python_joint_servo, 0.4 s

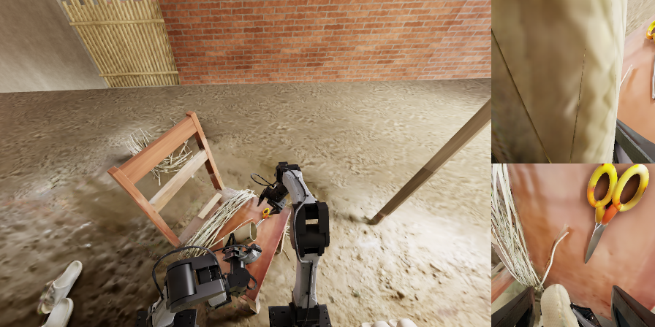R joints 2 121 102 -76 -29 29, 385 -144 103, -10 48 -87, -50 -78 -38, 60. L joints -71 119 27 82 -71 40, 260 -22 83, 100 1 -6, -4 -65 -76, 60. Camera -53 -64 881, 68 0 -74, -3 -100 -2
right.servo_j([0.029, 2.119, 1.781, -1.330, -0.507, 0.505])
right.gripper.move(0.060)
left.servo_j([-1.232, 2.081, 0.479, 1.423, -1.235, 0.692])
left.gripper.move(0.060)

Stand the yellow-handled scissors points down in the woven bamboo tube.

right.servo_j([0.087, 2.385, 2.145, -1.470, -0.127, 0.766])
right.gripper.move(0.076)
left.servo_j([-1.234, 2.081, 0.489, 1.439, -1.285, 0.556])
left.gripper.move(0.058)
